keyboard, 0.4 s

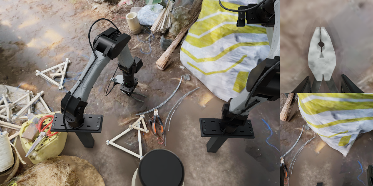R 396 571 656, 3 88 47, 100 -1 -5, 98. L -77 1117 715, 1 100 -1, 42 1 91, 36. Camera 1135, -2 84 54, 100 2 0

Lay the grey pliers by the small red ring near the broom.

L> x7
